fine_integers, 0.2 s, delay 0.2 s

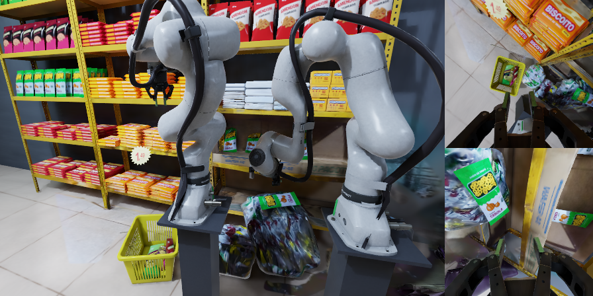R 291 -42 580, 78 -30 -54, 59 7 81, 56. L 241 569 944, 25 17 -95, 62 -79 3, 38. Camera -731 19 1032, 93 22 -29, 23 -97 -1
29093,-4196,58015,16178,14817,5296,5614,24088,56880,94427,-28663,-9932,-4556,3833

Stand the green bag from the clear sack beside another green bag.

29706,-4642,52707,15321,15406,5629,5589,24081,56896,94451,-28661,-9940,-4561,3804
